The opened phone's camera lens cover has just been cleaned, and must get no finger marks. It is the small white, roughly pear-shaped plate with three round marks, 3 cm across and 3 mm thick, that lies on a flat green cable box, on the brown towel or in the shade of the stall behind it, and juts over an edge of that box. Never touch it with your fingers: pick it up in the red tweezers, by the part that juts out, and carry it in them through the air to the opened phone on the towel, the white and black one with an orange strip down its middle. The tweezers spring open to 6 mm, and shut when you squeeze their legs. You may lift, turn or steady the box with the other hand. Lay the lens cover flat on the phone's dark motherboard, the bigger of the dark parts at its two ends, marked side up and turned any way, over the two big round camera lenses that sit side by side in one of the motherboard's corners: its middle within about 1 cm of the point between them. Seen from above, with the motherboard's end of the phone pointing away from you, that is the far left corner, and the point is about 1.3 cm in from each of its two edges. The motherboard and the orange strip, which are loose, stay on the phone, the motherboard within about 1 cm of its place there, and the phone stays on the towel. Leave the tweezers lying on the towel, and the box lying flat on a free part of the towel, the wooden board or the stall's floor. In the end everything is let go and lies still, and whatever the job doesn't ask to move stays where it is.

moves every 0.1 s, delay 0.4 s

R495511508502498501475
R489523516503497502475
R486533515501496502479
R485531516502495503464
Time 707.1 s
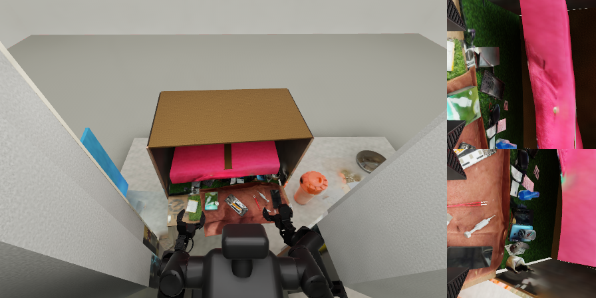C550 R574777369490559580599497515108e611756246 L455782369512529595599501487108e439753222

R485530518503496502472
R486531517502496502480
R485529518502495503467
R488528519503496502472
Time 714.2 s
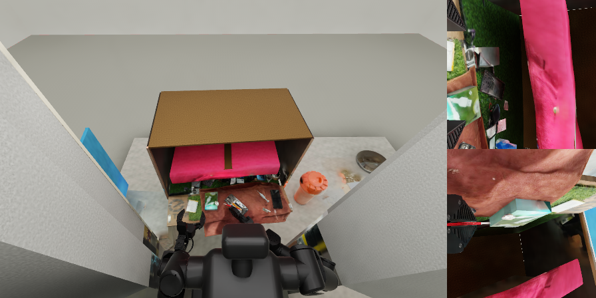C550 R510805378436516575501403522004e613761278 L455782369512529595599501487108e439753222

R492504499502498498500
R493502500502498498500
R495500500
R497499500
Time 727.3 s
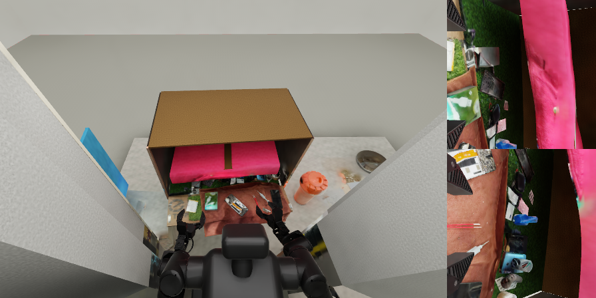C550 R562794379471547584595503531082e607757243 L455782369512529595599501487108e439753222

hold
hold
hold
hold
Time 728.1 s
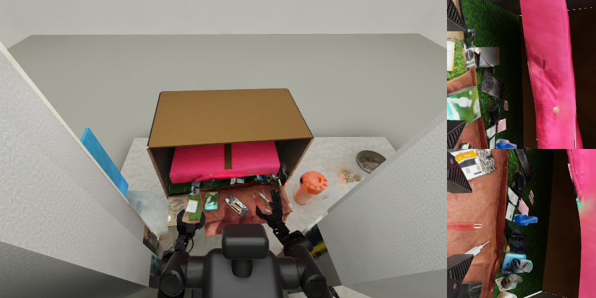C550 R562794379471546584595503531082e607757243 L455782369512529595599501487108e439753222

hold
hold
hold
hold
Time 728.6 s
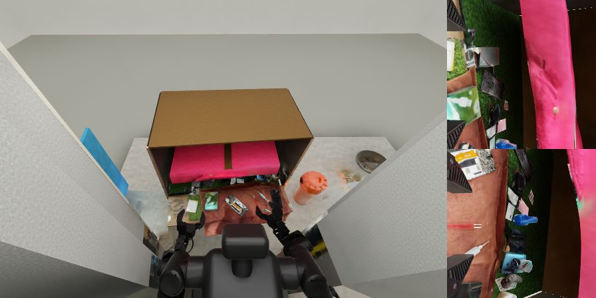C550 R562794379471546584595503531082e607757243 L455782369512529595599501487108e439753222

done
